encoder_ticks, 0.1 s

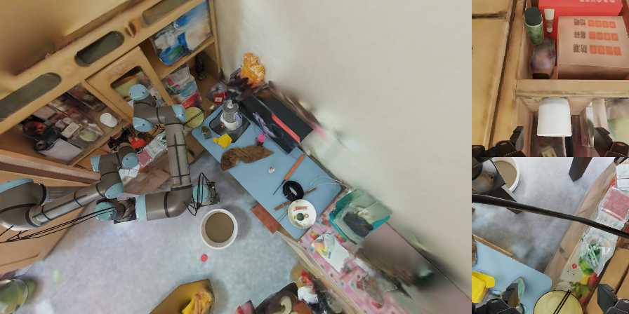R joints 87 -99 83 -74 -90 27, 417 -194 446, 0 1 -100, 50 87 0, 88. L joints 15 -105 109 -63 -29 -125, 432 110 403, 77 47 -42, -52 85 -1, 79. Camera -124 -517 1425, 26 -5 -96, -19 -98 0
3035,924,2987,1211,1027,2355,88,2221,856,3285,1331,1714,628,79

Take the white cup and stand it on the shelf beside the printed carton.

3035,924,2987,1211,1027,2355,87,2225,856,3287,1322,1715,636,79
